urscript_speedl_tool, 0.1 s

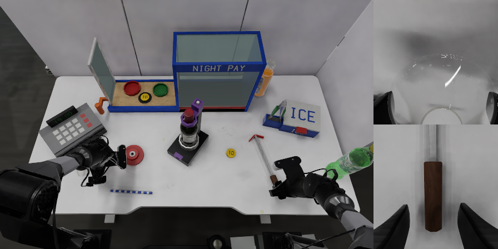R 315 806 185, -7 97 23, 97 1 24, 46. L -334 819 262, -38 92 9, 13 15 -98, 87. Camera 855, -1 88 47, 100 1 0

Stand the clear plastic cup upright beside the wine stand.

speedl(in_tool([0.000, 0.000, 0.000, 0.00, 0.00, 0.00]), a=5) # right
rq_move(137) # right
speedl(in_tool([0.004, 0.000, -0.001, 0.00, 0.00, 0.00]), a=5) # left
rq_move(44) # left
